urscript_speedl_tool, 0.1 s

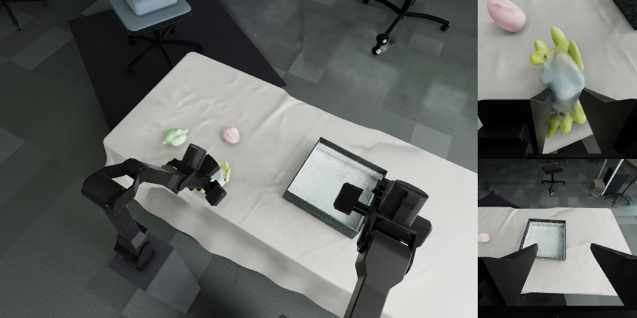R 326 672 281, 37 67 64, 87 0 -50, 86. L -85 962 486, 45 82 36, 63 0 -78, 33. Camera 996, 0 86 51, 100 0 0

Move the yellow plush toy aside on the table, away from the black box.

speedl(in_tool([0.000, 0.000, 0.000, 0.00, 0.00, 0.00]), a=5) # right
rq_move(0) # right
speedl(in_tool([0.034, 0.000, -0.050, 0.00, 0.00, 0.00]), a=5) # left
rq_move(176) # left
